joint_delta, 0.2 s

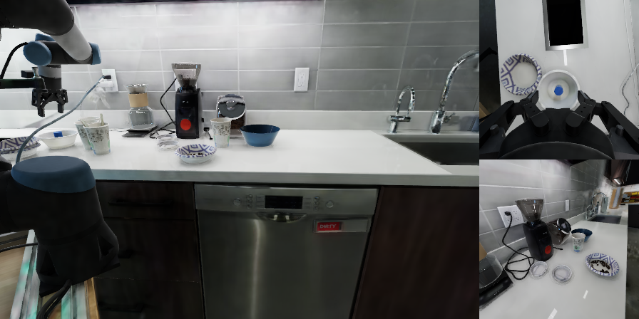R joints -102 -61 74 -110 -77 -59, 739 32 145, 17 19 -97, 74 -67 -1, 85. Camera -548 -57 310, 78 -52 -35, -56 -83 -1

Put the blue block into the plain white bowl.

R500497499501500500501
